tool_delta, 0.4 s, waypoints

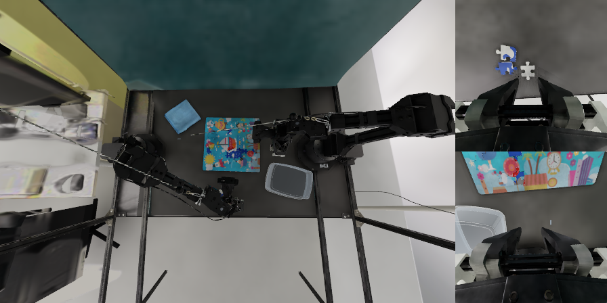R 203 683 178, 1 100 0, 8 -1 100, 34. L -21 778 -99, 0 100 0, 100 0 -8, 33. Camera 807, -2 98 20, 100 2 0

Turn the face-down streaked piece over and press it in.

R500500500500500500501 L503498513500501499501
